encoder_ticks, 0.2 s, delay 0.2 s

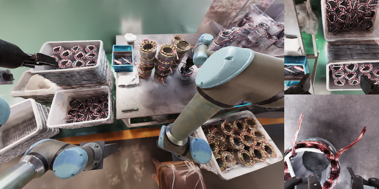R joints 65 -67 99 -123 -90 -54, 600 -447 829, 0 0 -100, -49 87 0, 48. L joints 73 -126 112 -105 -82 -16, 381 374 1167, 48 2 -87, -3 100 0, 88. Camera 73 7 1496, 42 -8 -90, -7 -100 5
2784,1291,3169,652,1021,1435,48,2879,618,3319,858,1120,1869,88

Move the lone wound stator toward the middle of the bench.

2784,1294,3174,643,1021,1435,48,2879,618,3319,858,1120,1869,88
